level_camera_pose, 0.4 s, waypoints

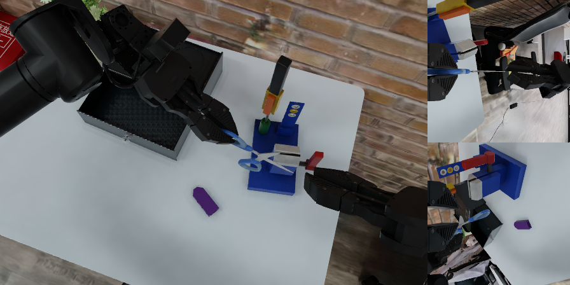R 163 549 159, -66 54 52, -75 -46 -48, 21. L 23 572 247, 72 53 -45, -52 -1 -85, 9. Camera 771, 0 93 38, 100 0 0
R541637290434554552425454452021 L506643312572553455448499415009

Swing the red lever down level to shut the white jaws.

R548642290438547563454413520027 L508647312581556482479500402000
